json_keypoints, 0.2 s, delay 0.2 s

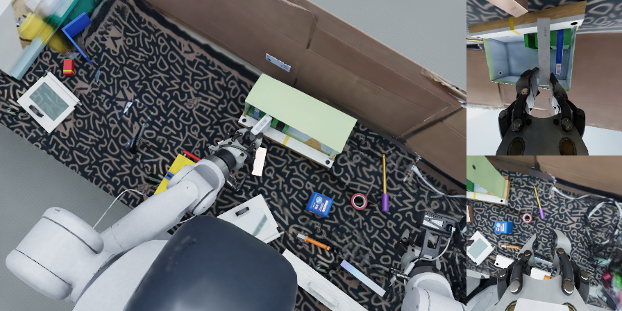R 399 -345 215, 60 16 -79, 26 -97 0, 24. L 426 103 128, 86 -17 -47, 19 98 0, 18. Camera 185 14 1272, 14 9 -99, 53 -85 0
{"right": {"points": [327.8, -364.3, 309.5, 393.8, -323.9, 215.2, 405.1, -366.6, 215.1]}, "left": {"points": [322.4, 123.8, 184.7, 429.8, 122.3, 127.9, 422.5, 84.7, 128.0]}}

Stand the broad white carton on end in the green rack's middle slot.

{"right": {"points": [327.9, -364.2, 309.7, 393.9, -323.6, 215.3, 405.3, -366.9, 215.3]}, "left": {"points": [328.2, 116.7, 184.3, 434.5, 112.4, 128.0, 431.9, 92.6, 128.0]}}
